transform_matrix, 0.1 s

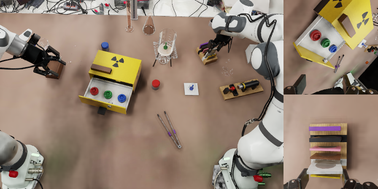R 640 -470 95, -6 13 -99, 37 -92 -15, 60. L 371 341 272, -14 -75 -64, 54 -60 59, 65. Camera -198 -30 1184, 44 -1 -90, 2 -100 2
right matrix: 0.926 0.372 -0.055 0.640 0.376 -0.917 0.135 -0.470 0.000 -0.145 -0.989 0.095; gripper: 0.060
left matrix: 0.828 0.543 -0.138 0.371 0.269 -0.601 -0.753 0.341 -0.492 0.586 -0.644 0.272; gripper: 0.065

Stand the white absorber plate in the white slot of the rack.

right matrix: 0.927 0.372 -0.053 0.640 0.376 -0.917 0.134 -0.470 0.001 -0.144 -0.990 0.095; gripper: 0.020
left matrix: 0.828 0.543 -0.138 0.371 0.269 -0.601 -0.753 0.341 -0.492 0.587 -0.643 0.272; gripper: 0.064
